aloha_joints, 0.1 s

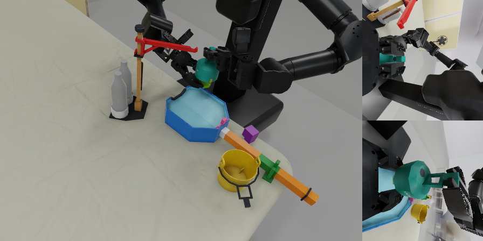R joints -36 -30 69 -99 -18 9 53, 248 135 169, -37 82 -44, 91 42 1, 54. L joints -19 73 -41 -112 48 -13 -76, 248 133 325, -38 -89 -26, -92 39 0, 20. Camera 989 687 865, -52 -46 -72, -75 65 13
[-0.327, 1.276, -0.713, -1.947, 0.841, -0.234, -1.329, 0.24, -0.620, -0.522, 1.196, -1.723, -0.312, 0.163, 0.930, 0.65]

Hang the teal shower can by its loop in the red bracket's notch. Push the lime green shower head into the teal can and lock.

[-0.330, 1.276, -0.713, -1.942, 0.840, -0.233, -1.325, 0.00, -0.619, -0.523, 1.194, -1.724, -0.314, 0.165, 0.929, 0.16]
